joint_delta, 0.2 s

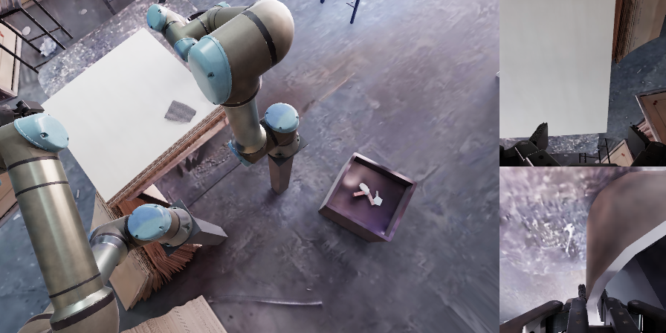R joints 88 -89 122 -127 -125 95, 450 -317 166, 4 -57 -82, 99 -10 12, 15. L joints 72 -128 111 -103 -82 -15, 369 341 425, 50 0 -87, 1 100 1, 88. Camera -314 10 990, 30 -11 -95, -62 -78 -10

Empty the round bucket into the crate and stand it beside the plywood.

R508504500497495499485
